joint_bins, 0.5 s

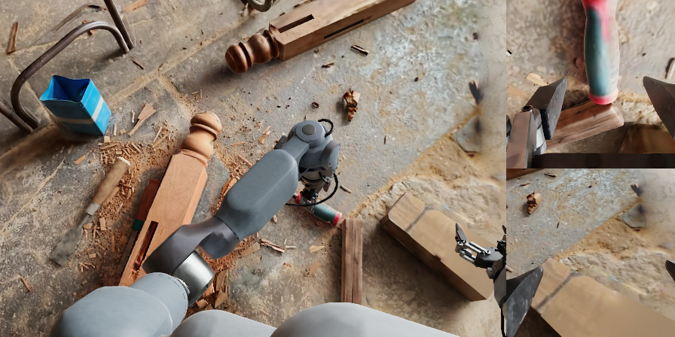R joints -94 53 39 107 29 -19 -12, 433 -337 247, 80 21 -57, 26 -97 1, 101. L joints 41 -87 -2 -66 -117 -6 -83, 429 6 89, -8 -23 -97, 96 -29 -1, 67. Camera 89 81 1199, 32 10 -94, 30 -95 0

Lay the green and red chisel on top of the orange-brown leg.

128 128 128 128 128 128 128 255 118 135 146 142 104 118 138 166
